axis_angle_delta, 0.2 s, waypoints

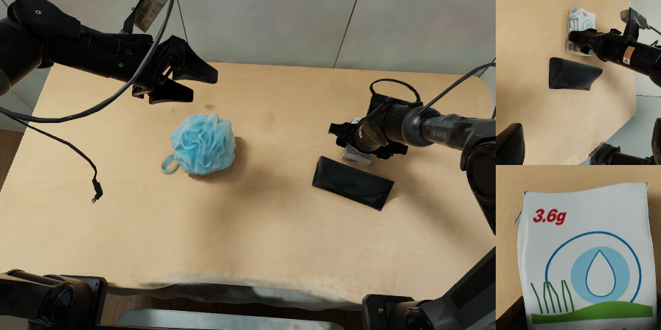R 374 -260 35, 32 -12 -94, -30 -95 2, 65. L 330 86 284, 15 -80 -58, -10 -60 79, 73. Camera 4 -16 699, 41 3 -91, 6 -100 0

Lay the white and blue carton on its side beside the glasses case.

right position: 0.4 0.2 -1.1; rotation: 0.06 -0.46 0.88 1.7; gripper: 2.4
left position: 0.0 0.0 -0.1; rotation: 0.99 -0.08 0.12 0.8; gripper: 7.4
